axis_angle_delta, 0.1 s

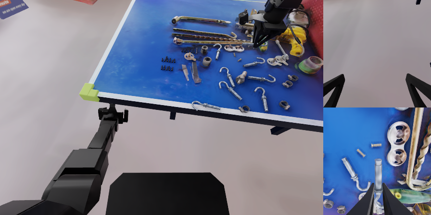R 697 -330 58, 1 0 -100, 99 -11 1, 13. L 606 282 -290, 83 11 -55, 1 -98 -18, 99. Base. Camera 219 25 407, 50 0 -87, 0 -100 0

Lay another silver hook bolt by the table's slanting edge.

right position: -1.0 -0.7 -0.1; rotation: 0.09 0.05 0.99 6.2; gripper: 0.0
left position: 0.0 0.0 0.0; rotation: 0.33 0.90 -0.27 0.1; gripper: 9.9
base: 0.0 0.0 0.1
